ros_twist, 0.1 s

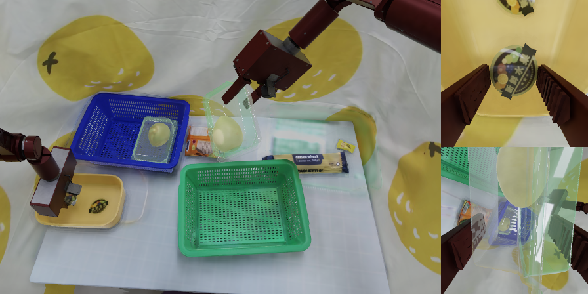R 513 -36 361, -23 60 -76, -38 67 64, 65. L 361 451 74, 1 21 -98, -100 0 0, 45. Camera 64 -19 890, 52 3 -86, 6 -100 0

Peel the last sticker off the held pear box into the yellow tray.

right_twist: {linear: {x: 0.000, y: 0.000, z: 0.000}, angular: {x: 0.00, y: 0.00, z: 0.00}}
right_gripper: {position: 0.025}
left_twist: {linear: {x: -0.002, y: -0.004, z: -0.139}, angular: {x: 0.00, y: 0.00, z: 0.00}}
left_gripper: {position: 0.000}
